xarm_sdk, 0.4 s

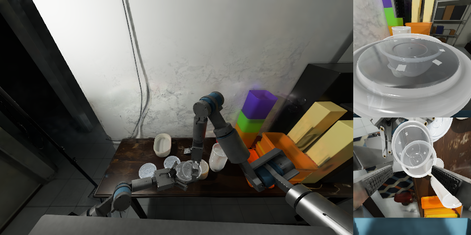R 370 -65 245, 0 0 -100, 99 -15 0, 91. L 395 -68 182, 38 -89 -26, -92 -39 0, 86. Base. Camera 49 -2 813, 80 5 -60, 4 -100 -2
right.set_servo_cartesian([369.7, -65.3, 245.2, -179.8, 0.1, 81.1])
right.set_gripper_position(825)
left.set_servo_cartesian([395.2, -68.1, 181.7, 179.8, -74.7, -66.7])
left.set_gripper_position(779)
base.move(0.0, 0.0, 0.0)

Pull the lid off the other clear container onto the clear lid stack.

right.set_servo_cartesian([371.1, -60.0, 223.9, -180.0, -3.8, 81.1])
right.set_gripper_position(850)
left.set_servo_cartesian([395.3, -68.1, 181.9, 180.0, -74.7, -66.9])
left.set_gripper_position(679)
